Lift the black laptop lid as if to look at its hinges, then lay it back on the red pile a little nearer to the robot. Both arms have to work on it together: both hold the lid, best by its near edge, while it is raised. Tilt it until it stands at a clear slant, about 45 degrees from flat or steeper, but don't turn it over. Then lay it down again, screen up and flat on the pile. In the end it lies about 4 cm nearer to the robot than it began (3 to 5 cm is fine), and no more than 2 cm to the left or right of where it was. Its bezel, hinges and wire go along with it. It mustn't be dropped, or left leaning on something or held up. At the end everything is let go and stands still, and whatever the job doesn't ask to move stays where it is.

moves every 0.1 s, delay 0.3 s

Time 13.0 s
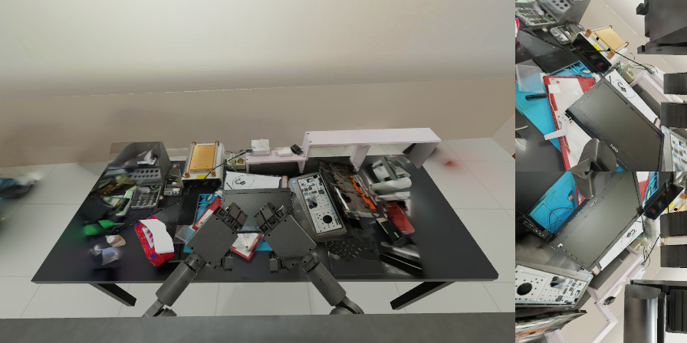C547 R515661338499582558520557420064e591634230 L476663338491589544522459588062e417629223 E500547

B520496500
B520496500
B519496500
B519496500
B519496500
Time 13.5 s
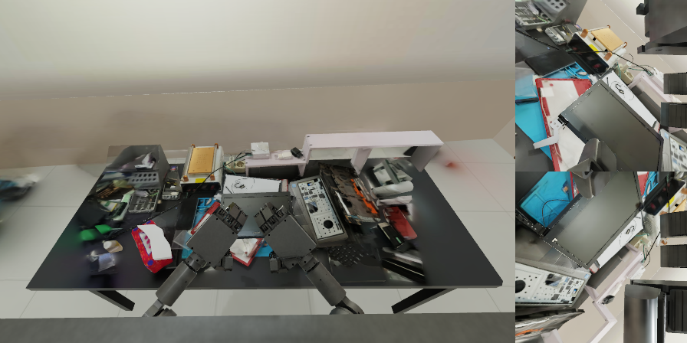C547 R515661338499582558520557420064e591634230 L476663338491589544522459588062e417629223 E500547

B519496500
B519496500
B519496500
B519496500
B520496500
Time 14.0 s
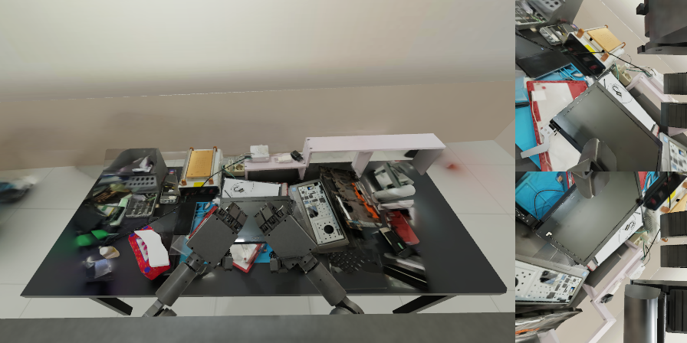C547 R515661338499582558520557420064e591634230 L476663338491589544522459588062e417629223 E500547

B520497500
B520497500
B520497500
B519496500
B519496500
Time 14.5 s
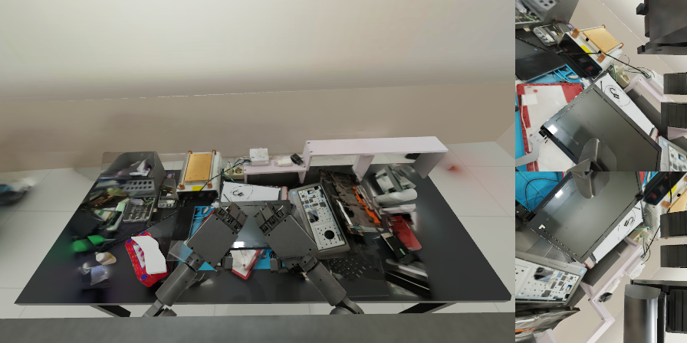C547 R515661338499582558520557420064e591634230 L476663338491589544522459588062e417629223 E500547

B519496500
B519496500
B514497500
B510497500
B505498500
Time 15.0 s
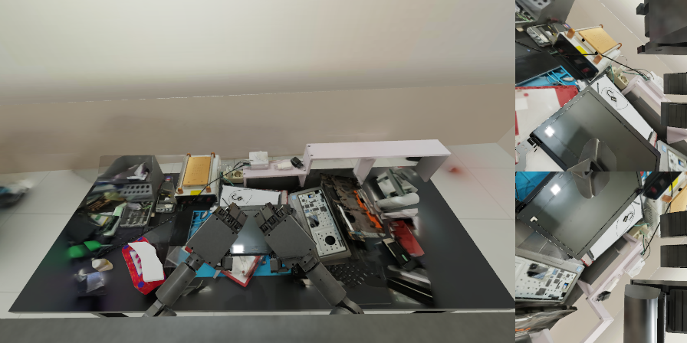C547 R515661338499582558520557420064e591634230 L476663338491589544522459588062e417629223 E500547

hold
hold
hold
hold
R500506500e499507499 L500507500e499507500
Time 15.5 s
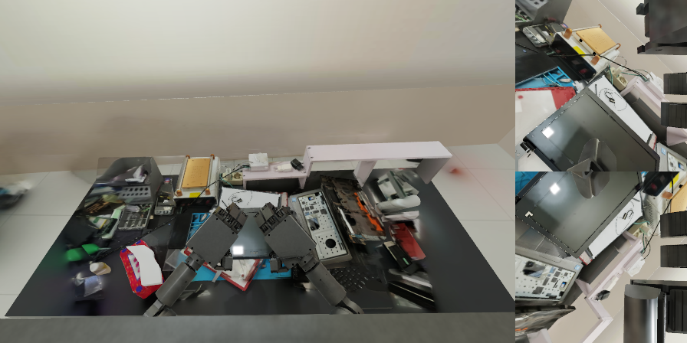C547 R515661338499582558520557420064e591634230 L476663338491589544522459588062e417629223 E500547

R500513500e499514499 L500514500e499514500
R500518500e500517500 L500518500e500518500
R500518500e500517500 L500518500e500517500
R500518500e500518500 L500517500e500518500
R500518500e500518500 L500517500e500518500
R500518500e500518500 L500518500e500518500
R500518500e500517500 L500518500e500518500
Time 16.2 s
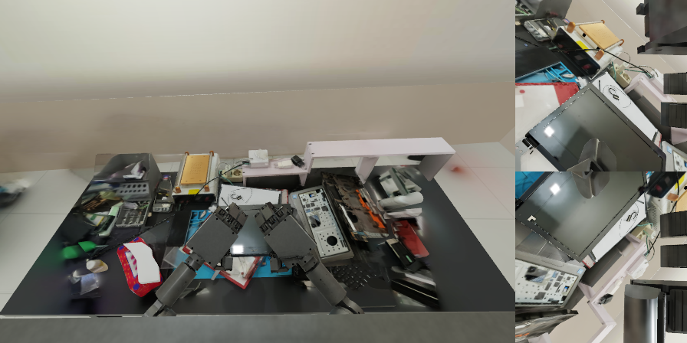C547 R515660338498582558520557420064e591634230 L476663338491589544521459588062e417629223 E500547

R500518500e500517500 L500518500e500517500
R500518500e500518500 L500518500e500518500
R500517500e500518500 L500518500e500518500
R500518500e500518500 L500518500e500518500
R500518500e500517500 L500517500e500517500
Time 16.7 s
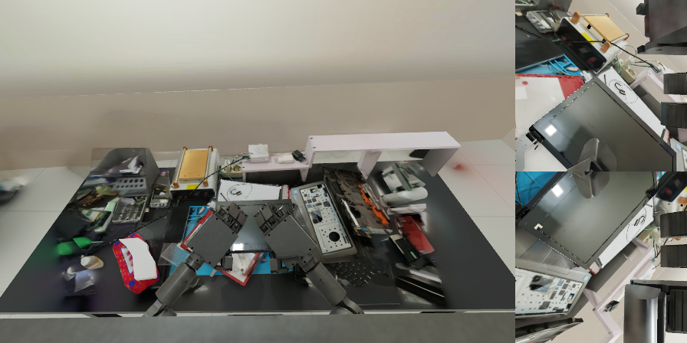C547 R515661338498582558520557420064e591633230 L476663338491589544521458588062e417629223 E500547

R500518500e500517500 L500517500e500517500
R500517500e500518500 L500518500e500518500
R500518500e500518500 L500518500e500518500
R500519500e500518500 L500518499e500518500
R500517500e500518500 L500517500e500518500
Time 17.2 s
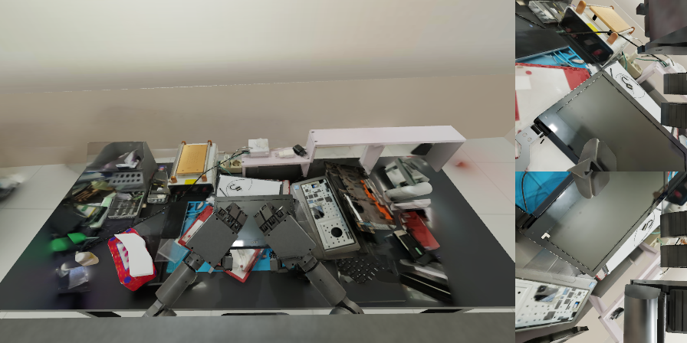C547 R515661338499582558520557420064e591634230 L476663338491589544521458588062e417629223 E500547

R500518499e500518500 L500518500e500518500
R500519499e500518500 L500518500e500518500
R501518500e500518500 L500518500e500518500
R500511500e500511500 L500512500e500512500
R500506500e500505500 L500506500e500505500
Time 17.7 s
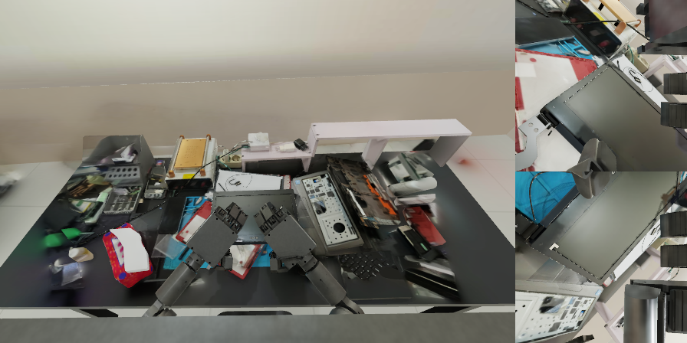C547 R515661338499582558520557420064e591633230 L476663338491589544521459588062e417629223 E500547

R500503500e500503500 L500503500e500503500
R500503500e500504500 L500503500e500504500
R500503500e500505499 L500502500e500505499
R500502500e500506499 L500502500e500506499
R500504500e500504500 L500504500e500504500
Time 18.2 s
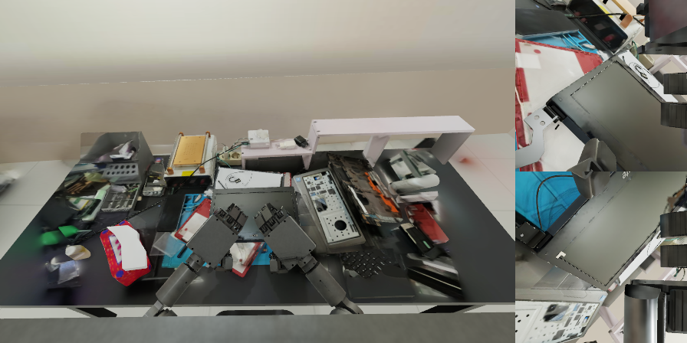C547 R515661337499582557521556420064e591634230 L475664338491590544521459589062e417629223 E500547

R500503500e500503500 L500503500e500503500
R500503500e500504499 L500503500e500504499
R500503500e500505499 L500503500e500505499
R500502500e500506499 L500503500e500506499
R500504500e500505500 L500504500e500505499
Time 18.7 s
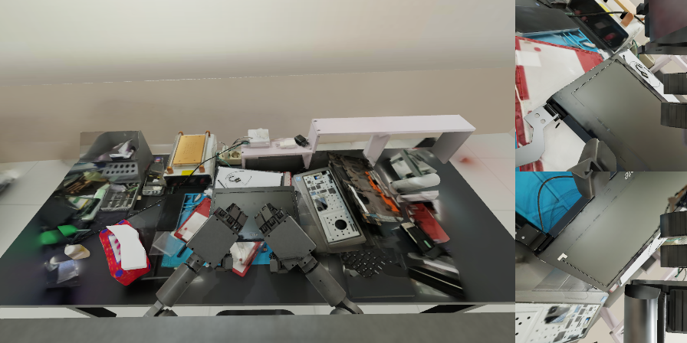C547 R515661337499582557520556420064e591634230 L476664338491590544521459589062e417629223 E500547

R500503500e500504500 L500502500e500504500
R500503500e500504499 L500502500e500504499
Re500504499 Le501504499
Re500504499 Le500504498
Re500504498 Le500504498
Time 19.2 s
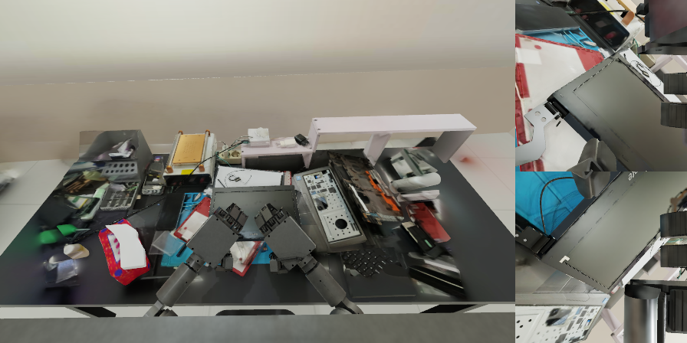C547 R515662337499582557521556420064e591634230 L476664338491590544521459589062e417629224 E500547

Re500504498 Le500504498
Re500504498 Le500504498
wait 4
R502504501 L501503501
R504507502 L503506502
R506513505 L507509504
R508517507 L509511505
R509519507500501500500 L510512505e518497509
R509518507 L510512505500501500500e519496510
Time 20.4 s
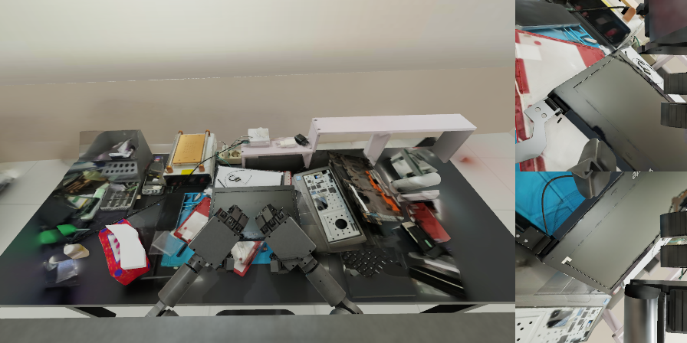C547 R516664338499582557520556420064e591634232 L477666338491590544522459589062e418629225 E500547

R506514505 L508509503
R504509504 L505505503
R502504502 L503503502
hold
hold
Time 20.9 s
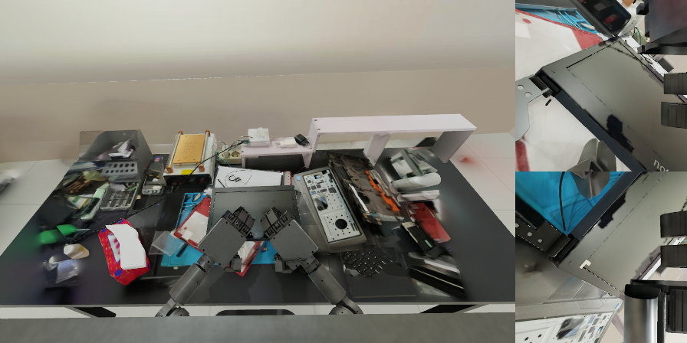C547 R520673341499582557520556420064e592634238 L481672341491590543523459589062e424628230 E500547

hold
R501505503
R502510506
R501509508
R500508507 L500501500
R500504508
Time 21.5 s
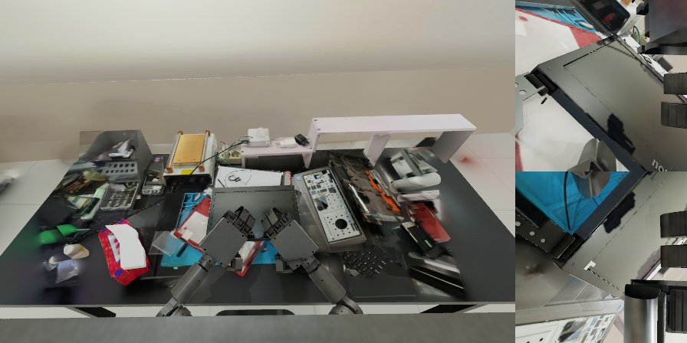C547 R521675342499582557520556420064e592634240 L482672341491590544523459588062e425628231 E500547

R500501508 L500501501
R500501507
R500501506 L500501501
R500503504500500500488 L500502501
R500505503500500500488 L500502502e506499501
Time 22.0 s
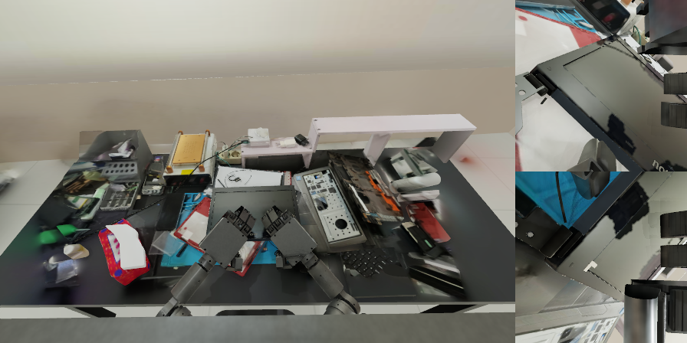C547 R521677346499582557520557420063e591633246 L482673341491590544523459588062e425628231 E500547

R500503501500500500490 L500501502e506499501
R500502500500500500486 L501501502
R500495500500500500495 L501502502
R499488499 L500502501
R499483499501500500495 L500501504
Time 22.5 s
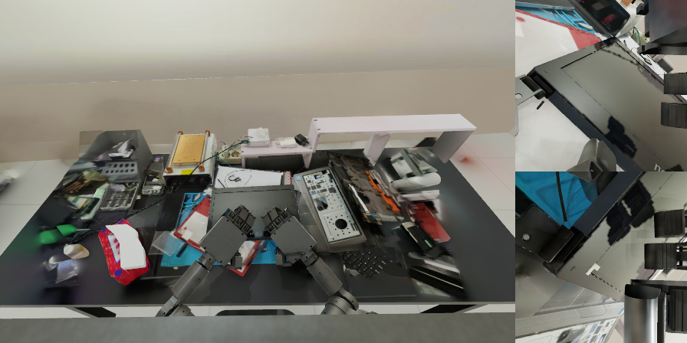C547 R521678348498581558519557420040e591633248 L481673342491589544522459588062e426627232 E500547

R498481499 L500501505
R499485499 L500500508
R499490499 L500501510
R499495500 L500501513
L500501516
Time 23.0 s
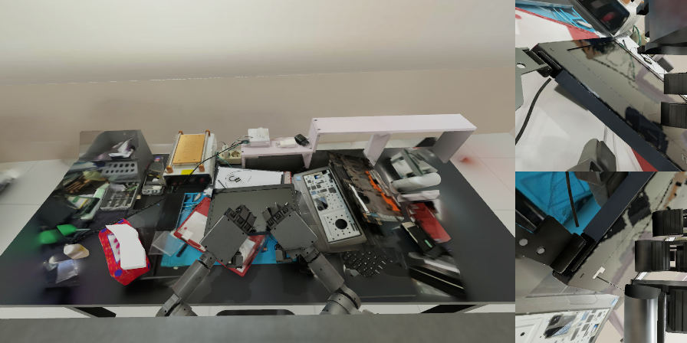C547 R520671348499581558519557420024e592634244 L482673344491589544523459588062e427627234 E500547

L499502512500500500490
L499501507500500500489
L499501501500500500484
L499502498500500500483
L498501498499500500488
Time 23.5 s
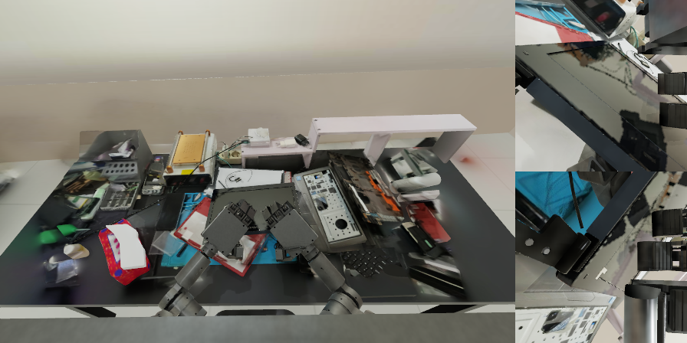C547 R520669348499582558519557420024e592634242 L482673350492589545522458588055e427627240 E500547

L497500498499500500488
L498501498500500500495
L500502499
L500502500
L500502500
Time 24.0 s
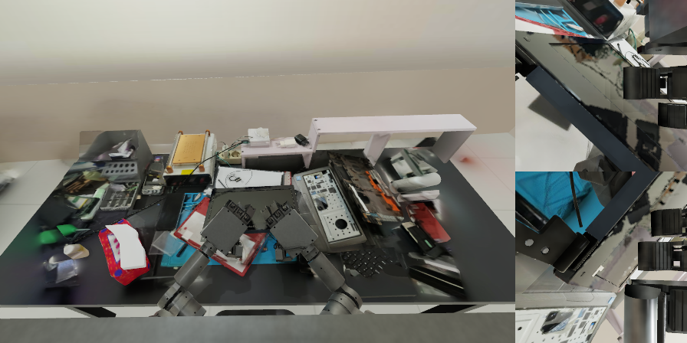C547 R520669348498582558519557420024e592634242 L481671350493589545522457588026e427627240 E500547

L500502500
hold
hold
hold
L500502500
L500502500
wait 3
R500494501499500500496 L499496501
R500488503 L499490502499500500500
R499483505 L498484505498500500491
R499479507499500500500 L498481507498500500492
R499477510498500500496 L498478510499500501493
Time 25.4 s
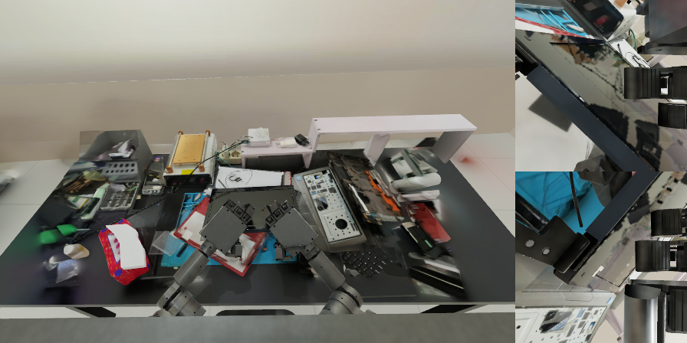C547 R520668348498582557519556420021e592634242 L481671350493589545522458588026e426627239 E500547

R498475513498500500500 L497476513
R498473517497500500500 L497474517497500500500
R498471519496500499500 L497473519495500500500
R498472521495500499500 L497474520496500501500
R498474522495500500500 L497476521496500501500
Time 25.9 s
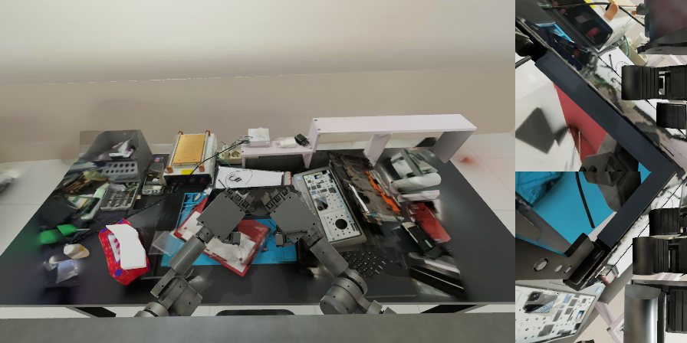C547 R519657352498584555519554418009e592634241 L480661354493591541522461589014e424628237 E500547

R498478521495500500496 L497479522496499501495
R498480521496500500500 L497481522497499501495
R499483517497500500500 L498484518497500501500
R499485514 L498487514
R499488506 L499488507
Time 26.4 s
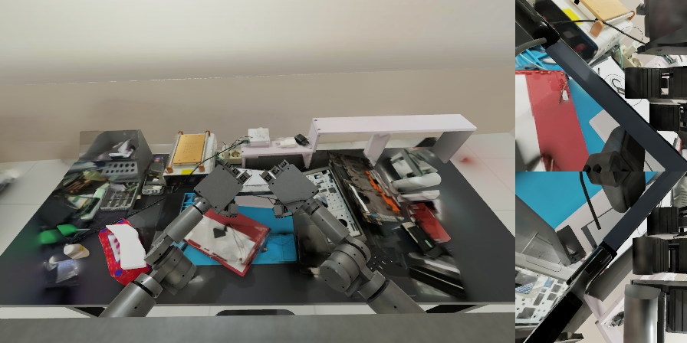C547 R518642364499589545520544413005e588632250 L479646365494595532522470593008e415628249 E500547

R500489499 L500489499
R501492492 L500491493
R501493488 L500495488
R501496488499501500500 L500498488
R500498490 L501500490
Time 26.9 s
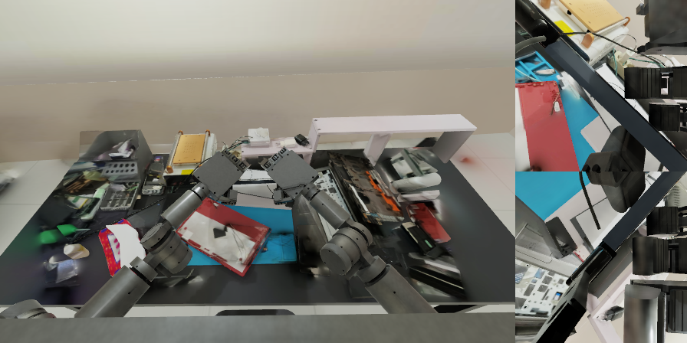C547 R517635368499590543520543412005e586631255 L478639369493595530522472594008e409627257 E500547

R500500495 L500500495
L500501499e496500503
hold
hold
hold
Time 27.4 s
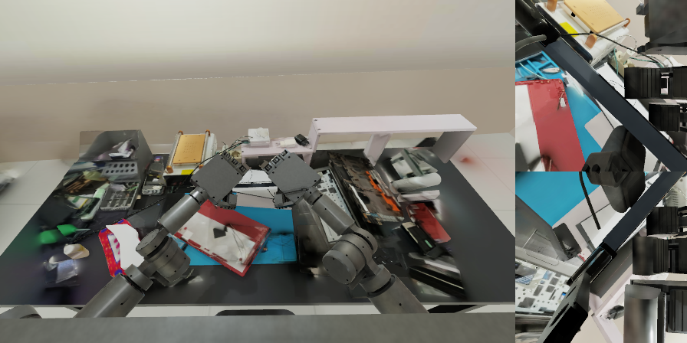C547 R518634363499591542519542411005e585632250 L479638364492595530522472593007e407628254 E500547

hold
hold
hold
R500501495 L500501496499501500500
R500501491 L500501492
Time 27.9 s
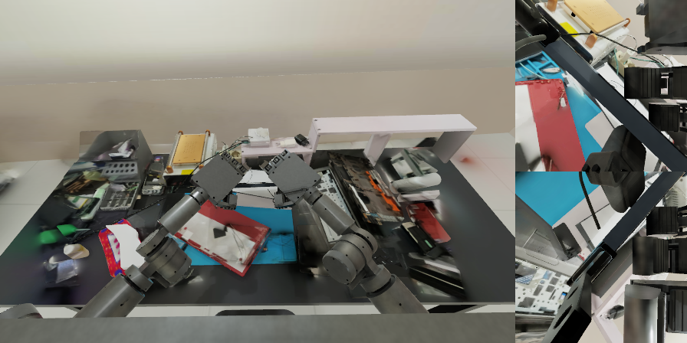C547 R518634363499591543519542411005e585632250 L479638364492595530522472594007e406628255 E500547

R500504490 L500504490
R501507489 L501508490
R501510493 L501510493
R500511497 L500511497
R500511493501500500500 L500511494501500500500
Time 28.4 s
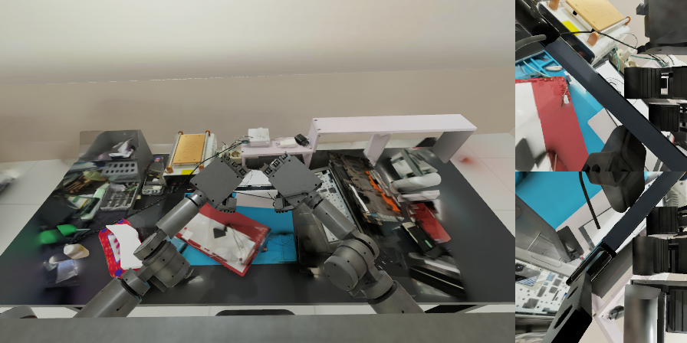C547 R518634360499590543519542411005e585632247 L479638361493595530523473593007e405628253 E500547

R501511489502500500500 L501511489502500500500
R502515484503500500514 L502515484503500499514
R501519480504500500506 L502518480504500499506
R501523478505500500500 L502523478504500500505
R502526477505500500500 L503526477504500500500
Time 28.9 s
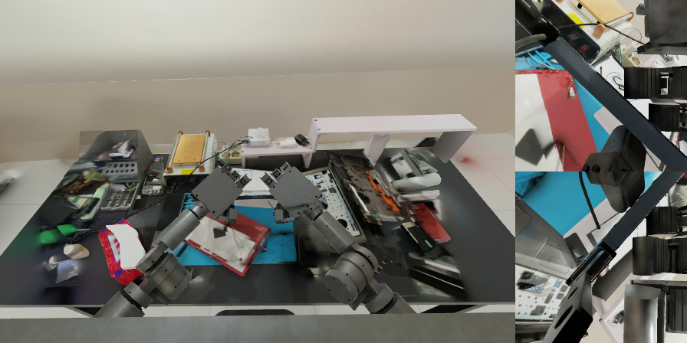C547 R518640355499589545519544413005e587633241 L479644357493594532523470593007e410630244 E500547

R502529478504500500508 L504527478504500499506
R502531480504500500507 L503529480503500499500
R502530482503500501509 L502529483502500499506
R502529484501500501507 L503527485501500499505
R501527488501500500509 L503525488501500499507
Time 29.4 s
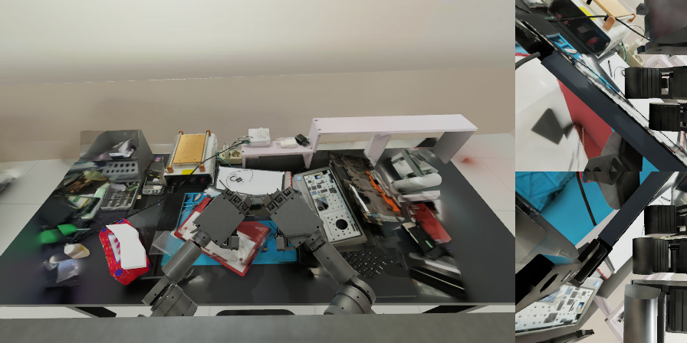C547 R519651345499583555518555418010e592634232 L480656346492590542523461589012e420629230 E500547

R501524491501500500507 L502523491
R501519494500500500507 L502518494
R501515496500500500505 L502515496500500499500
R500509498 L502507500500500499523
R500503500 L502500502500500500522
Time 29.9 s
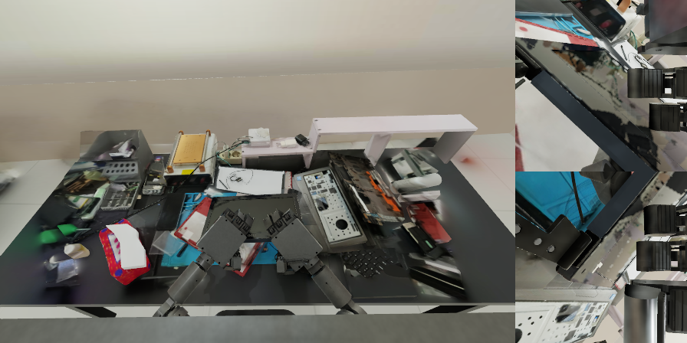C547 R520665338499582558518557420021e593634230 L481669340492589544523458588024e424628228 E500547

L502498500500499500525
L501498498499499500519
L501498489500500500513
R499502499 L500499482500500500506
R500508499500500500507 L500499483
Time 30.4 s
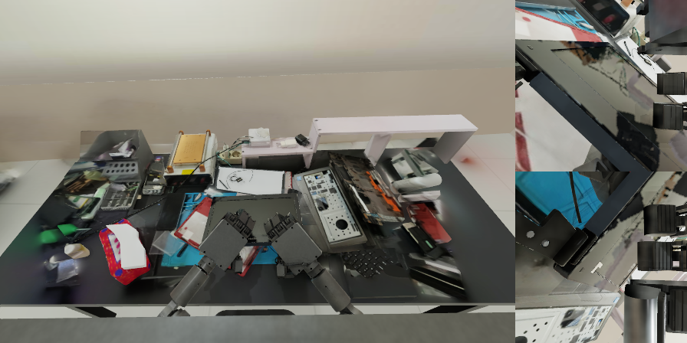C547 R521668337500581558519557420022e593634231 L482672339492589544522459588053e425628229 E500547

R501513500500500500507 L500499486
R501516500500500500508 L500495495
R501518500500500500507 L499492502
R501515500500500500506 L499495513
R501511500500500500506 L500499521
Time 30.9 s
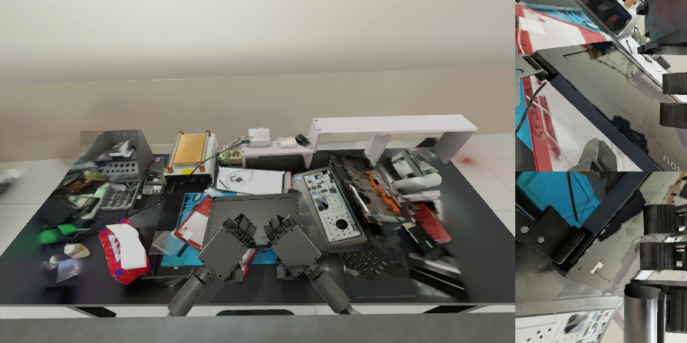C547 R521672337499581558519557420027e593634233 L483670332492590543522459589061e425627223 E500547

R501507500 L500505519
R500502500 L500510514
R500501500500500500506 L500511508
R500502500500500500506 L500511502
R500501499500500500512 L500506501
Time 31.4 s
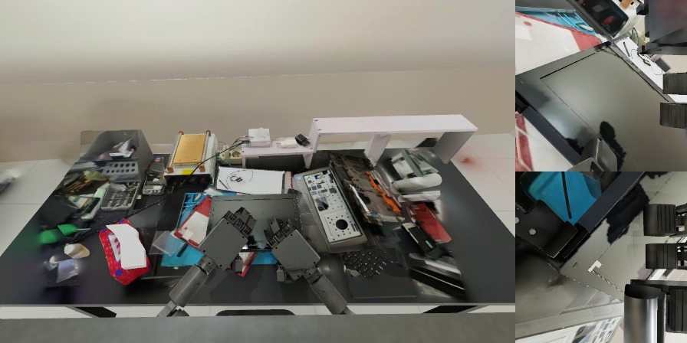C547 R521678337499581558519557420034e592634237 L482671339492590543523460589061e424628228 E500547

R500500498500500500510
R500499496500500500516
R500497495500500500511
R500497494500500500511 Le505499499
R500498493500500500507 Le505499499
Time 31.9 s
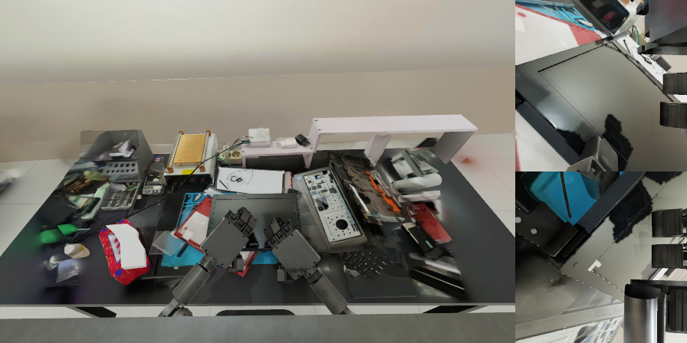C547 R522678337500582558518557420048e592634236 L483673341493589544522458588059e426628232 E500547

R500496493500500500506
R499494493500500500505
R499492492
R500492491
R500496495
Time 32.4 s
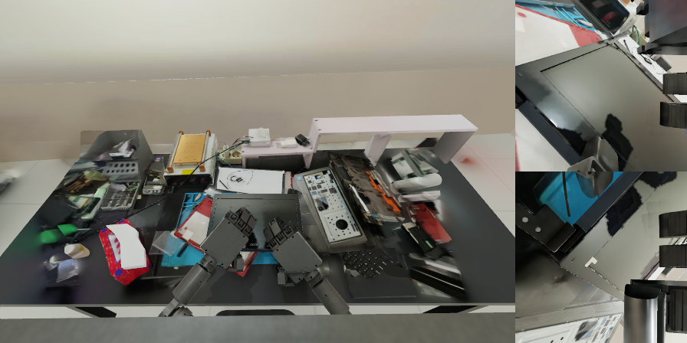C547 R522676334499582558518557420061e593634232 L483673341493589544522458588059e427627232 E500547

hold
hold
hold
R500496498 L500495499
R500492497 L500489500
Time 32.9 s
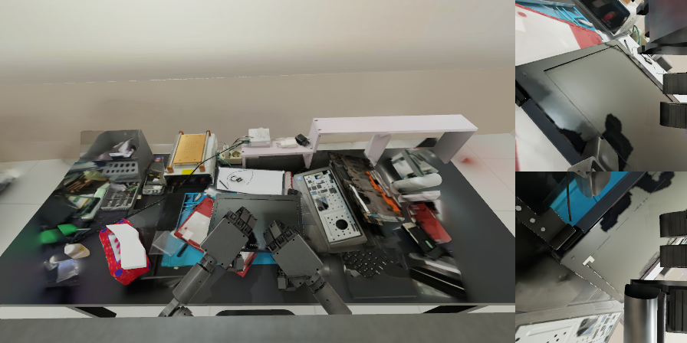C547 R522674331499582557518556419063e594633228 L483673341493590544522458588059e427627232 E500547

R499486494501500500509 L500487496500500500505
R499482491500500500509 L500486493500500500505
R499479490500500500510 L500484483500500500510
R499475490500500500507 L500482475500500500508
R499478490500499500509 L500483471500501500511
R500480492500500500507 L499484470500500500509
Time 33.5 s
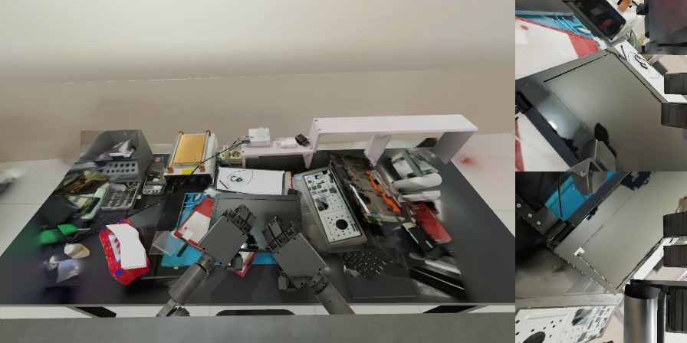C547 R521667329499582558518557420070e595633223 L482668340492590544522459588064e426627227 E500547

R499486493500500500505 L499489477500500500508
R500490495 L500493484500500500506
R500496498 L500497492
L500499498
hold
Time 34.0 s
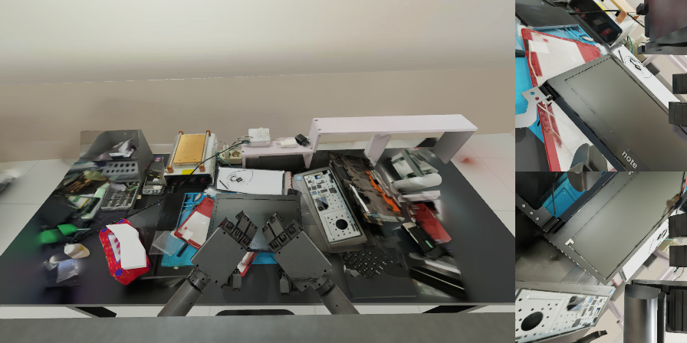C547 R521656324499582558518557420082e596631215 L482658325492589544522458588081e424624211 E500547

hold
hold
hold
hold
hold
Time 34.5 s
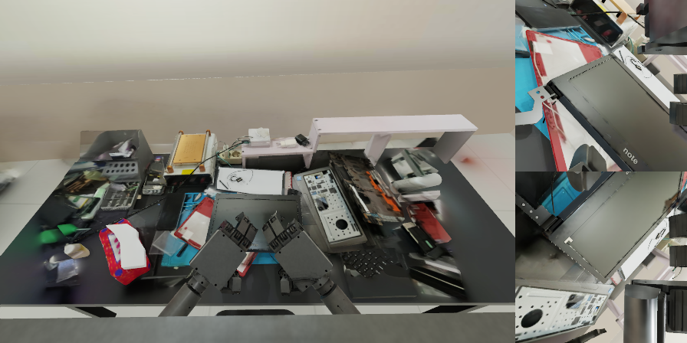C547 R521655323499581558518557420083e596631214 L482658323492590544522459588082e423624209 E500547

hold
hold
hold
hold
hold
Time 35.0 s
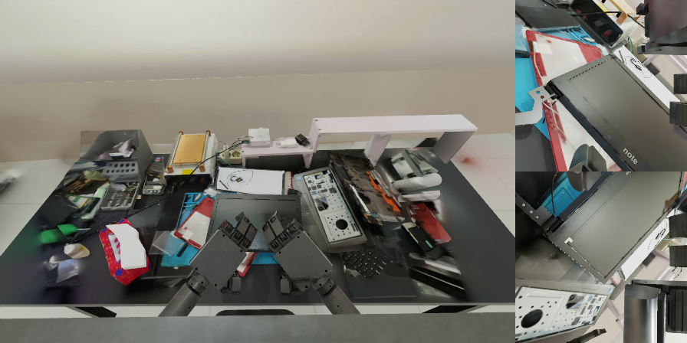C547 R521655323499581558518557420083e596631214 L482658323492590544522459588082e423624209 E500547

hold
